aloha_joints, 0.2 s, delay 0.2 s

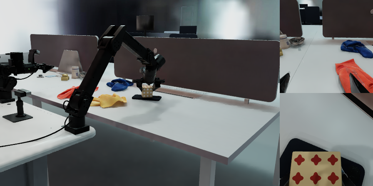R joints 0 124 97 -31 -28 -39, 528 -216 46, 42 47 -78, 72 -69 -3, 54. L joints 1 1 0 4 1 0, 246 294 162, 100 -1 -1, -1 -100 1, 88. Camera -553 -1076 373, 74 63 -24, 64 -76 0
[0.011, 0.020, 0.002, 0.068, 0.021, 0.004, 1.00, 0.003, 2.165, 1.694, -0.547, -0.481, -0.683, 0.62]

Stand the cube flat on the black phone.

[0.011, 0.020, 0.002, 0.068, 0.021, 0.004, 1.00, 0.001, 2.150, 1.704, -0.574, -0.478, -0.688, 1.00]
